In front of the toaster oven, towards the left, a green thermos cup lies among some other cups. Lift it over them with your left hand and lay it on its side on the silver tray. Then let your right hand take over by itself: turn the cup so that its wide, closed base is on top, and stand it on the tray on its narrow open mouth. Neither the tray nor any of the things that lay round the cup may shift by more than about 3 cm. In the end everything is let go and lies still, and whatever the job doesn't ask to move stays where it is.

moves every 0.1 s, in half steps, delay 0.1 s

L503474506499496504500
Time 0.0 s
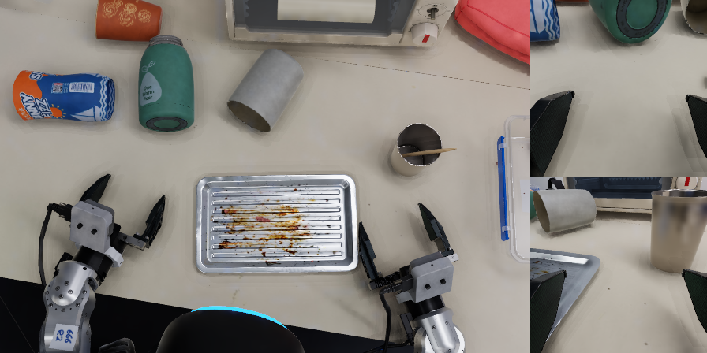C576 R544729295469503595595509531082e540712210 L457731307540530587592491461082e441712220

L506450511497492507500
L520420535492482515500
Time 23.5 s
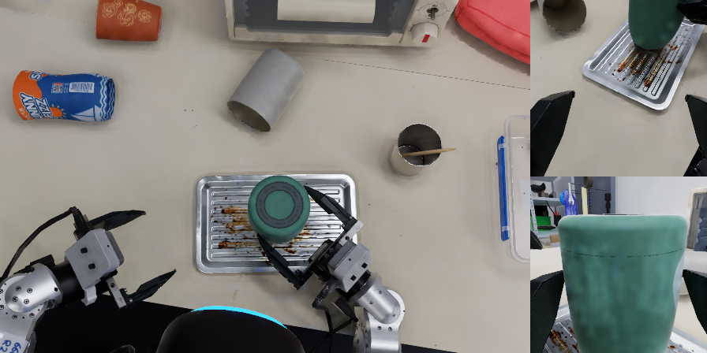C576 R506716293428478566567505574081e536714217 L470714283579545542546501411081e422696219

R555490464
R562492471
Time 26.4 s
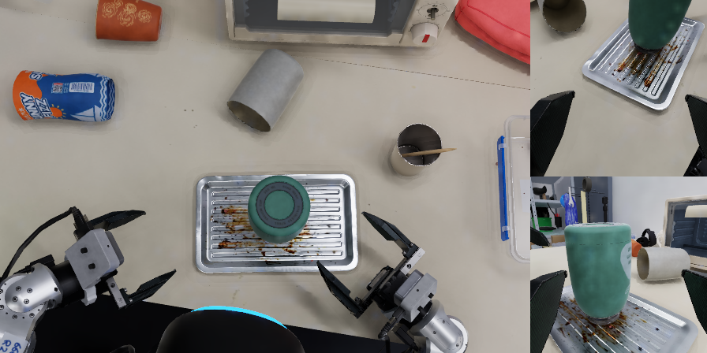C576 R524713285428477566567505574081e544711211 L470714283579545542546501411081e422696219

hold
hold
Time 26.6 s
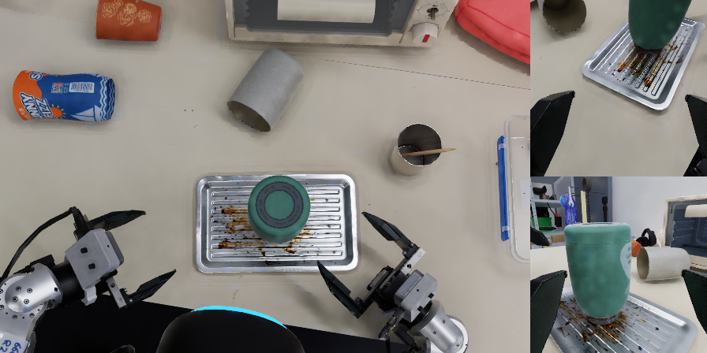C576 R524713285429478566567505574081e544711211 L470714283579545542546501411081e422696219

hold
hold
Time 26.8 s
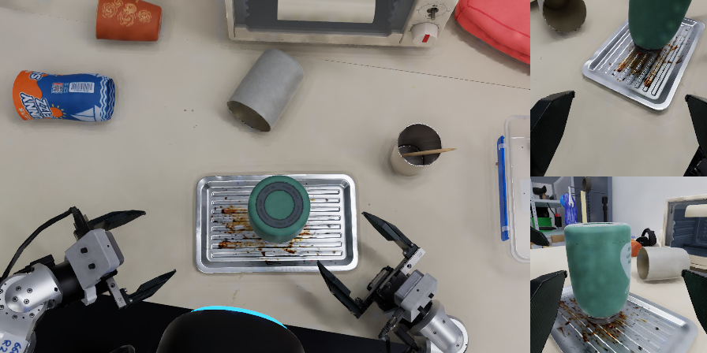C576 R524713285429478566567505574081e544711211 L470714283579545542546501411081e422696219

hold
hold
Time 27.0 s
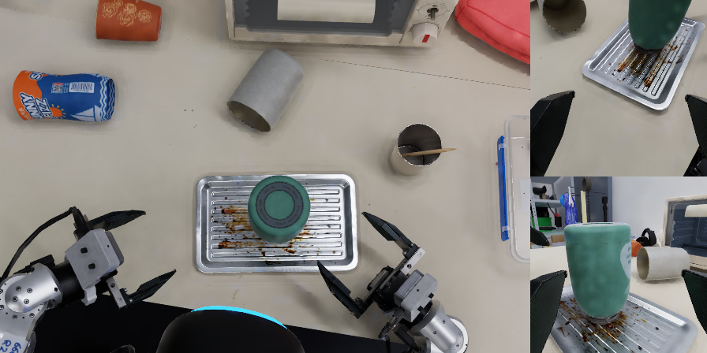C576 R524713285429478566567505574081e544711211 L470714283579545542546501411081e422696219

hold
hold
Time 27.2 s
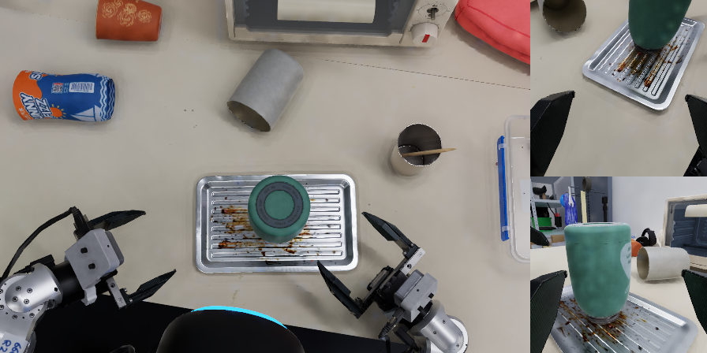C576 R524713285429478566567505574081e544711211 L470714283579545542546501411081e422696219

hold
hold
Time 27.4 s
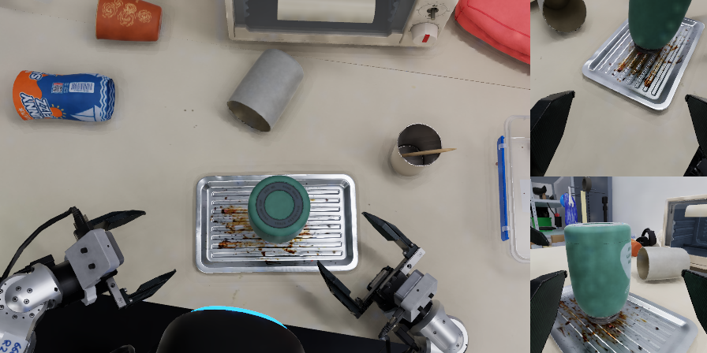C576 R524713285429478566567505574081e544711211 L470714283579545542546501411081e422696219

done
